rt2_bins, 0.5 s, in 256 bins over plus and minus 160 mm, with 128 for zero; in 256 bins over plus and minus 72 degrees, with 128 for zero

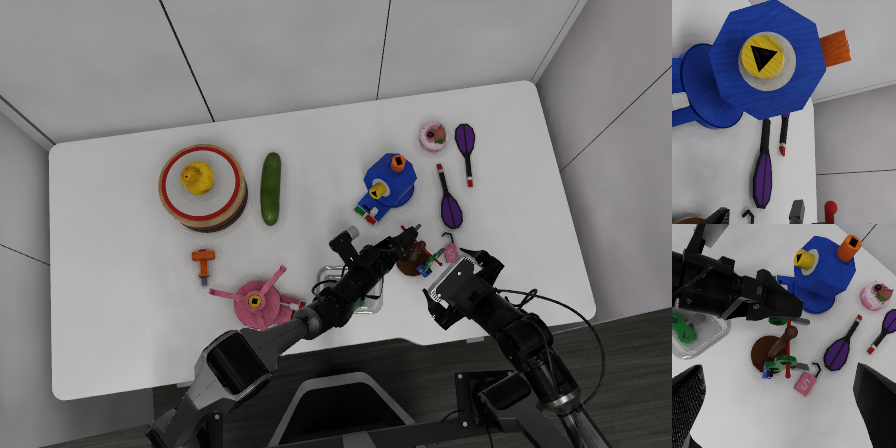R 224 -217 264, 62 26 -74, 61 -75 25, 89. L 333 -164 125, 62 -71 -34, -5 -46 89, 74. Camera 65 2 1257, 27 -3 -96, -13 -99 0

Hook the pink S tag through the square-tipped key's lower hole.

0 128 128 128 128 128 128 26 113 146 134 128 128 128 63
